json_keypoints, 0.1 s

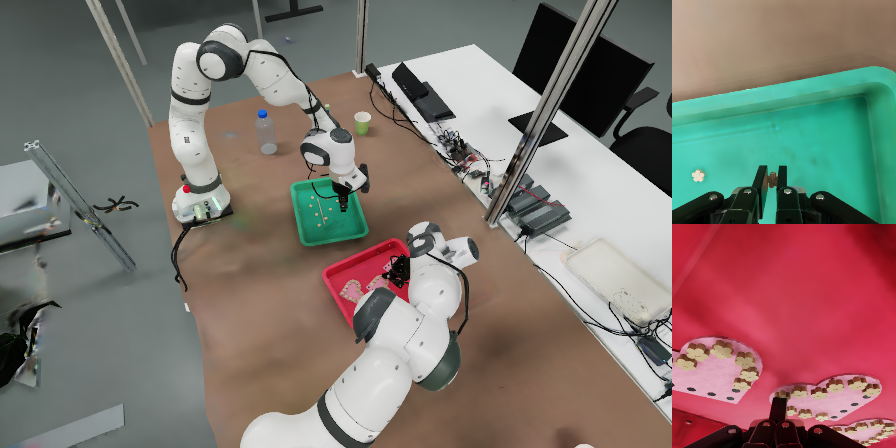R 475 -63 23, -50 41 -76, -63 -78 -1, 0. L 452 251 62, 4 -2 -100, -35 -94 0, 11. Camera 48 -609 1196, 24 56 -79, 92 -40 0
{"right": {"points": [534.7, -112.1, 115.1, 481.5, -55.0, 23.4, 468.9, -70.5, 23.2]}, "left": {"points": [447.8, 253.1, 181.5, 446.8, 236.1, 61.6, 457.7, 265.5, 61.5]}}

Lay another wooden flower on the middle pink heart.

{"right": {"points": [532.5, -113.9, 111.6, 479.0, -57.9, 19.4, 466.2, -73.9, 19.4]}, "left": {"points": [422.6, 179.6, 197.1, 432.6, 164.9, 77.9, 439.6, 184.0, 77.9]}}
